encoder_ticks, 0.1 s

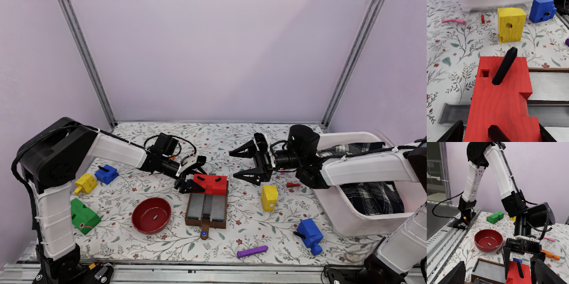R joints 37 92 43 45 -59 -11, 227 -45 233, -10 99 -3, 98 10 14, 73. L joints -32 112 59 1 49 42, 295 60 69, -6 -86 -51, -100 7 1, 70. Camera -172 9 649, 77 2 -64, 2 -100 -1
2466,3098,2536,2556,1377,1922,73,1688,3324,2724,2062,2609,2524,70

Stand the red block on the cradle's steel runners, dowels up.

2457,3050,2575,2331,1384,1806,86,1721,3289,2721,2010,2643,2557,69
